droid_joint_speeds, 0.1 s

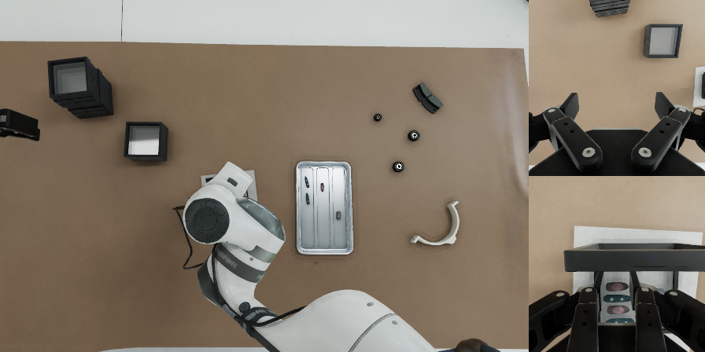R joints 42 32 4 -99 -16 141 48, 511 94 28, 22 4 -97, 17 -99 -1, 28. L joints 1 0 -3 -97 -1 101 1, 581 421 315, 3 -1 -100, 0 -100 1, 88. Camera 427 7 886, 15 -3 -99, 0 -100 3

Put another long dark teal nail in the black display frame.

[-0.06, -0.11, 0.05, -0.06, 0.04, -0.03, -0.10, 0.68, 0.00, 0.00, 0.00, 0.00, 0.00, 0.00, 0.00, 0.00]
